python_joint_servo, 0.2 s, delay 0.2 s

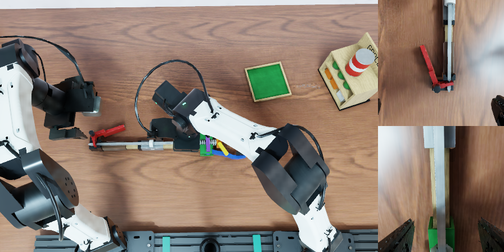R joints 49 122 92 -52 -6 -43, 281 77 51, 0 15 -99, 100 0 0, 54. L joints 21 106 95 -89 19 114, 300 313 187, -1 -36 -93, -100 0 1, 93. Camera 22 31 905, 33 3 -94, 0 -100 -4
right.servo_j([0.847, 2.131, 1.602, -0.916, -0.106, -0.746])
right.gripper.move(0.054)
left.servo_j([0.371, 1.841, 1.657, -1.558, 0.340, 1.984])
left.gripper.move(0.093)

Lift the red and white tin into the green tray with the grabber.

right.servo_j([0.851, 2.119, 1.594, -0.912, -0.132, -0.738])
right.gripper.move(0.055)
left.servo_j([0.371, 1.841, 1.662, -1.563, 0.337, 1.982])
left.gripper.move(0.094)
